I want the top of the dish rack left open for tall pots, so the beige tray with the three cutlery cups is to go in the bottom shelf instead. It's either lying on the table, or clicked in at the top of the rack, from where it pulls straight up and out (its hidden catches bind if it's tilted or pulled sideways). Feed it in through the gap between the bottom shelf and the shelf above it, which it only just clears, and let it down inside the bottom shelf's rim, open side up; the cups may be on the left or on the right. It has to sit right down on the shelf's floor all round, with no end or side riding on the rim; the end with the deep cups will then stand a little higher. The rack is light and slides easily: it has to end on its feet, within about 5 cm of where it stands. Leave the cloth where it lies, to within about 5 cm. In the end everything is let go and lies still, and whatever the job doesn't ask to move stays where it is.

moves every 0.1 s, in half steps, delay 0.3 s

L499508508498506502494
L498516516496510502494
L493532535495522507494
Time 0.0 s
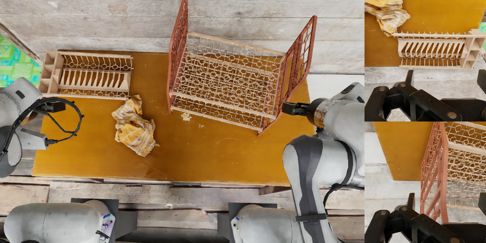C572 R588683324502587550400500505088e568643174 L394686330501588547400499505088e402643180

L489546551493532509500
L485566576487546513500
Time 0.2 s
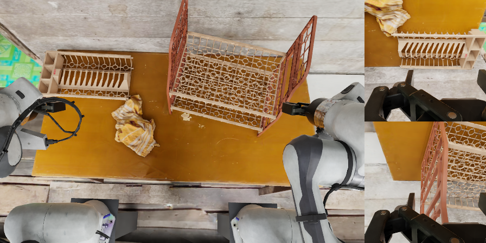C572 R588683324502587550400500505088e568643174 L394687330501588547400498506083e402643180

L481582592483556516500
L480588606482562518500
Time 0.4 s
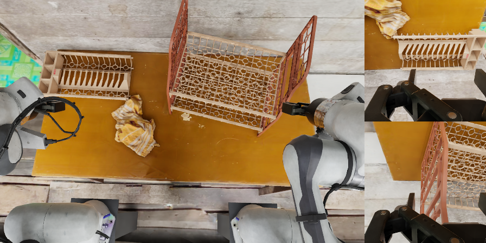C572 R588683324502587550400500505088e568643174 L394690332503589546401497512082e400640183

L475590617480564520500
L471590621480566524500
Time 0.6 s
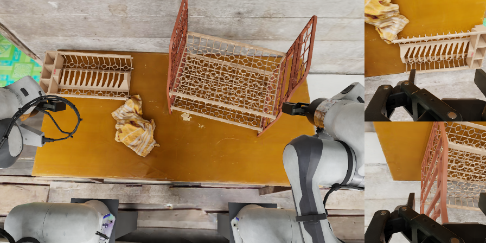C572 R588683324502587550400500505088e568643174 L393694335505590544402495521082e398636187

L469590621480566524500
L467590622480566526500
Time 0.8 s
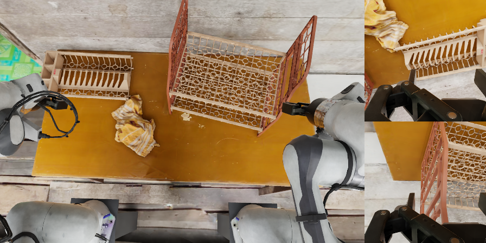C572 R588683324502587550400500505088e568643174 L392703343509592538409493540082e392628200

L467588622482566526500
L471586621482566524500
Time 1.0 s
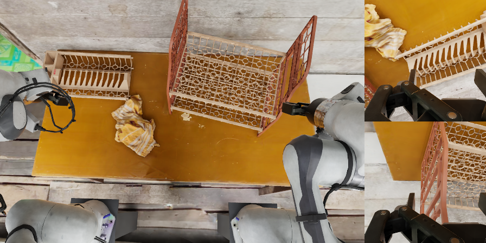C572 R588683324502587550400500505088e568643174 L390710350511594532417491555082e390622213

L473588623482566522500
L473588623482566522500
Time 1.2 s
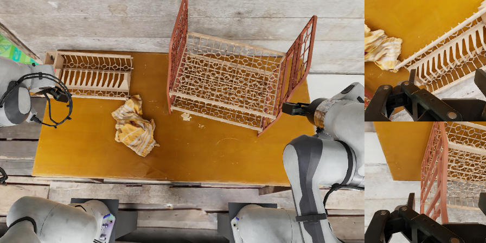C572 R588683324502587550400500505088e568643174 L388715355510596527425489566082e389619224

L471590623482564522500
L471590621482564522500
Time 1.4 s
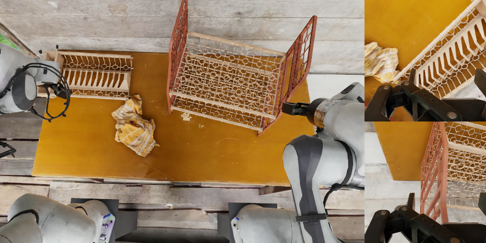C572 R588683324502587550400500505088e568643174 L386724364509598520442489580082e392617241

L471590617480564522500
L474582607482558520500
